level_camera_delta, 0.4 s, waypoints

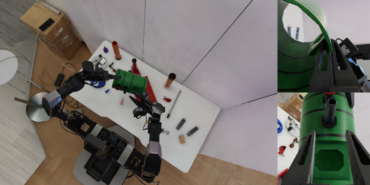R -36 903 230, -79 4 61, 36 -78 51, 39. L -115 877 328, 97 24 4, 24 -94 -22, 4. Camera 1323, 0 97 26, 100 0 0

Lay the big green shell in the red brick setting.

R456498529498497502501 L500500500500500500496
